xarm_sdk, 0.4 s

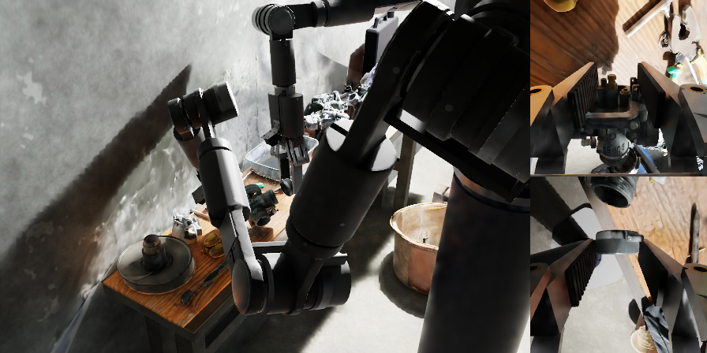R 414 2 79, -20 17 -96, 87 -41 -25, 38. L 484 107 39, 4 -46 -89, 80 -52 31, 37. Camera -120 886 774, 47 -69 -55, -83 -56 0
right.set_servo_cartesian([414.0, 1.9, 78.7, -165.2, -3.6, 63.7])
right.set_gripper_position(433)
left.set_servo_cartesian([484.2, 107.5, 38.8, 160.8, 20.2, 50.3])
left.set_gripper_position(416)

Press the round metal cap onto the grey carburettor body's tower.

right.set_servo_cartesian([414.5, 6.2, 77.9, -165.5, -3.7, 63.7])
right.set_gripper_position(309)
left.set_servo_cartesian([484.4, 107.7, 38.8, 160.8, 20.1, 50.3])
left.set_gripper_position(0)
